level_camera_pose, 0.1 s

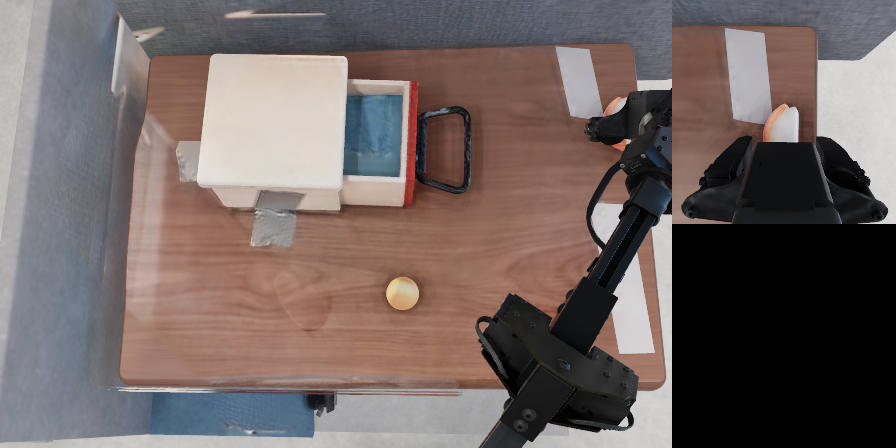R 267 736 297, 0 92 40, 100 0 0, 51. Camera 765, -6 96 26, 100 6 0
R567684324500592540600500500051

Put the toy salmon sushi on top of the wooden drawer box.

R566685326500592540600500501051
